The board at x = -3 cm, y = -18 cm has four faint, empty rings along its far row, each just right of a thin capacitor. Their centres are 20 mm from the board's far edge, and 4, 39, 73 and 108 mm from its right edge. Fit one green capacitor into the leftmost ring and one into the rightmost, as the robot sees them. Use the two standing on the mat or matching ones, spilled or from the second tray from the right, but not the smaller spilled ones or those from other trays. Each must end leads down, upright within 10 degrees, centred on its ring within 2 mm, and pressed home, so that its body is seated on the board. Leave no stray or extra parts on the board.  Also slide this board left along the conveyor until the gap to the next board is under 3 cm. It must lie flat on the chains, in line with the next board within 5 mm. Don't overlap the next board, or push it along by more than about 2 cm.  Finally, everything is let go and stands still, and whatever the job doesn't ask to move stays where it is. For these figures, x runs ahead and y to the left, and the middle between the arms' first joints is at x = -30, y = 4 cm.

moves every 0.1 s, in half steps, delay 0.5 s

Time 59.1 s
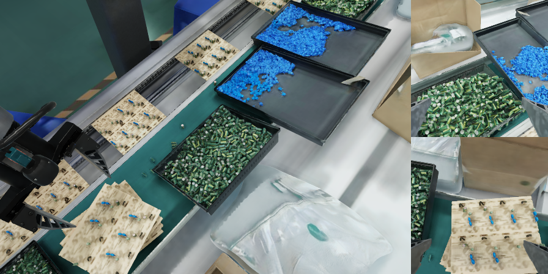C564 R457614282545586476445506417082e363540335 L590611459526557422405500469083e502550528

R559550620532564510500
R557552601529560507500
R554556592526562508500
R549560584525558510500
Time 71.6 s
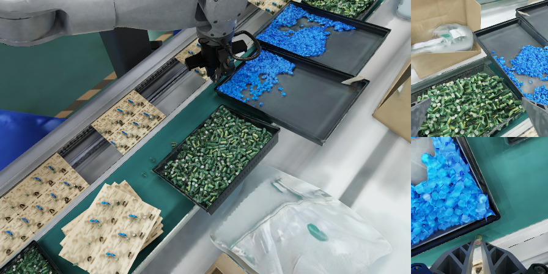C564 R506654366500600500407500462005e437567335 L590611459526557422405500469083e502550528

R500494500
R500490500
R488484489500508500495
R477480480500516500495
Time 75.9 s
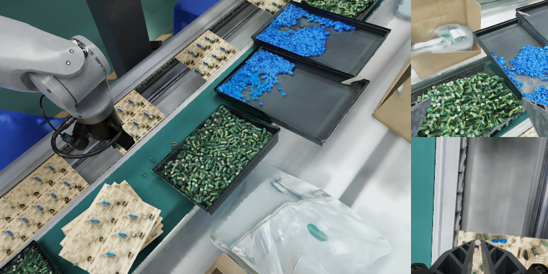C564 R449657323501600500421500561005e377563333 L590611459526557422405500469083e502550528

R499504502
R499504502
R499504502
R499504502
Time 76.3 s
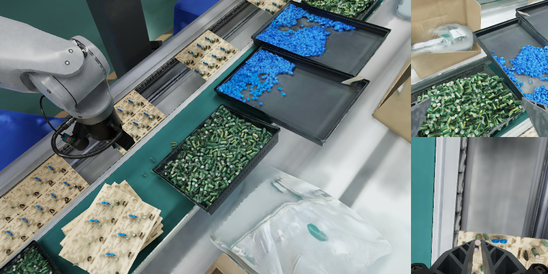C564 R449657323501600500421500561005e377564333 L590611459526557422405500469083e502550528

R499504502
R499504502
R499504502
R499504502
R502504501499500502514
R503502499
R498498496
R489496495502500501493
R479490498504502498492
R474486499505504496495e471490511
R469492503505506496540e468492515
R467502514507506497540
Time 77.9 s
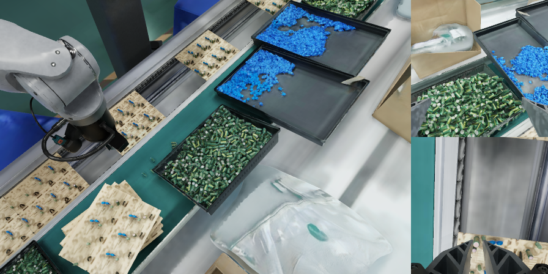C564 R447655322503600502422501563015e373562334 L590611459526557422405500469083e502550528

R491522506504504498500e489526519
R492522512506504499500
R500512514
R508504513
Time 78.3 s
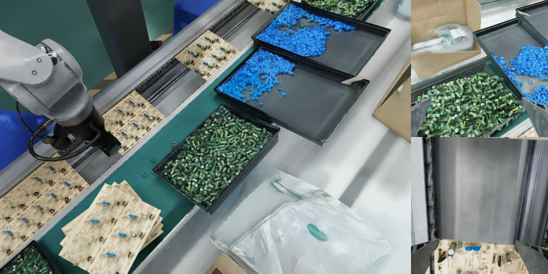C564 R442657325507600506424501565074e368560336 L590611459526557422405500469083e502550528

R518500520502500497500e500528514
R525500527e501536520
R536502544506500494500
R542502555509500494500
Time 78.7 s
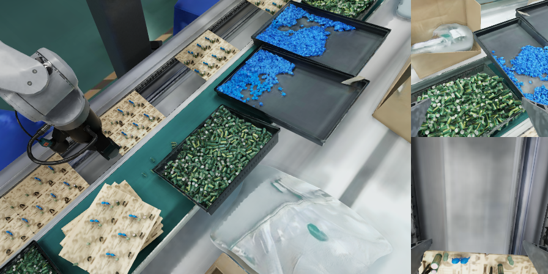C564 R440661326508599509426500567081e367563339 L590611459526557422405500469083e502550528

R546500553509500494500
R547498551507498493500e516548523
R548498550507498493500e516550526
R548500557509500494500
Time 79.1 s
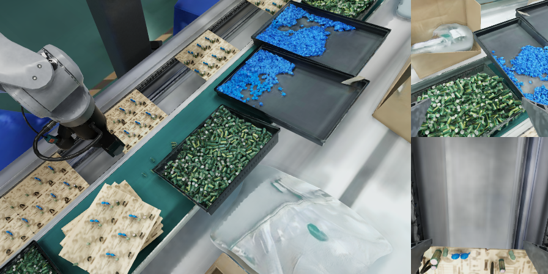C564 R444661329510599509426501567081e367567341 L590611459526557422405500469083e502550528

R547498556506500494500
R548496550507500493500
R538498540506500494500
R530498530503500495500e515526517
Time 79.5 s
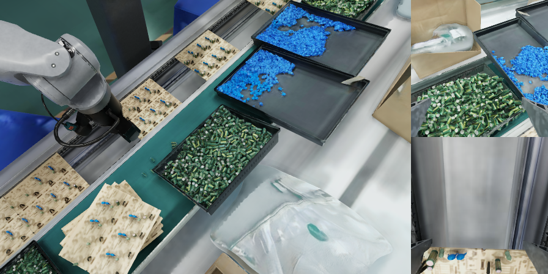C564 R452661339513598514426500567081e370574344 L590611459526557422405500469083e502550528

R520498521e509522516
R515498520
R508500510
R504500505
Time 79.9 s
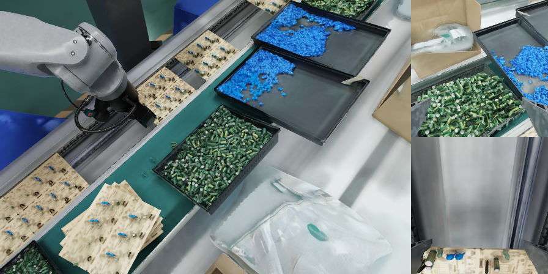C564 R460661348517597519426500568081e373581347 L590611459526557422405500469083e502550528

hold
hold
hold
hold
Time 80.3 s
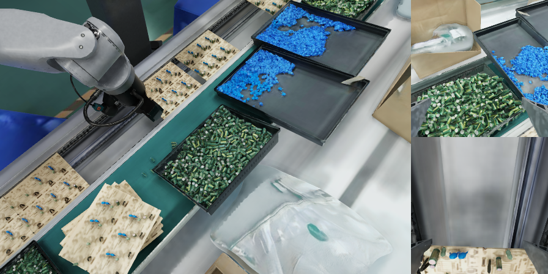C564 R464661352519596520426501568081e375584349 L590611459526557422405500469083e502550528

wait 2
R495498497
R491496492
R489482488
R489470488
R491446489
R491428492
R495422489
R500422490
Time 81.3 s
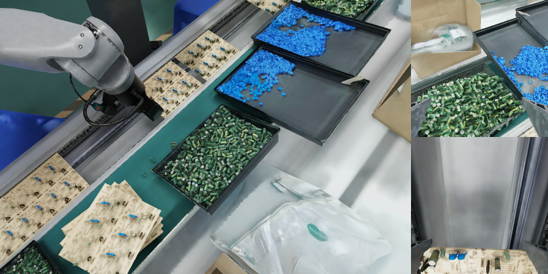C564 R463660351519596520426500567081e375583348 L590611459526557422405500469083e502550528

R500442493
R502458494
R501480496
R501490496
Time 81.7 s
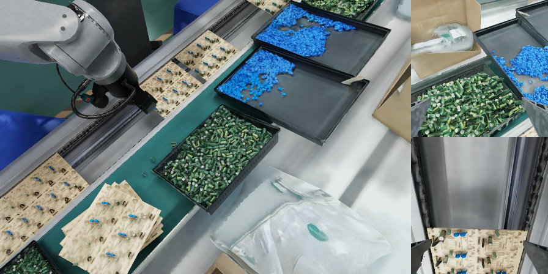C564 R461649351518596521426500567081e372579346 L590611459526557422405500469083e502550528

R499496497
hold
hold
hold
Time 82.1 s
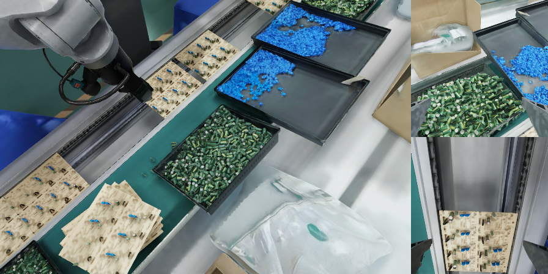C564 R461639350519596520426500567081e371575343 L590611459526557422405500469083e502550528

hold
hold
hold
hold
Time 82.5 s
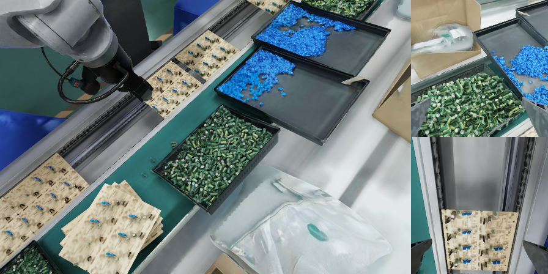C564 R461638350519596520426500567081e371575343 L590611459526557422405500469083e502550528

hold
hold
hold
hold
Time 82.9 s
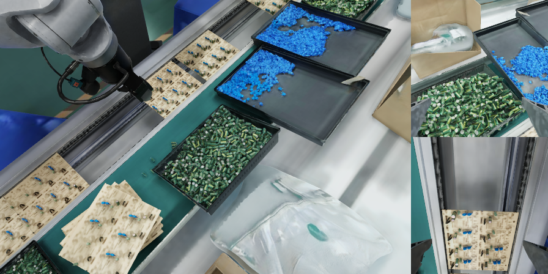C564 R461638349519596520426501567081e371575343 L590611459526557422405500469083e502550528

hold
hold
hold
hold
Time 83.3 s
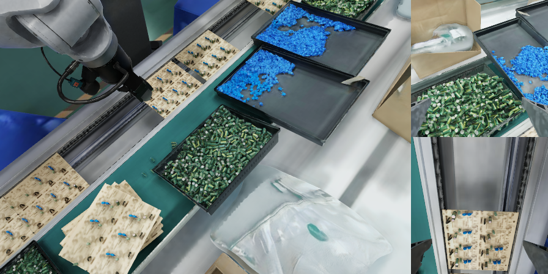C564 R461638349519596520426501567081e371575343 L590611459526557422405500469083e502550528

done
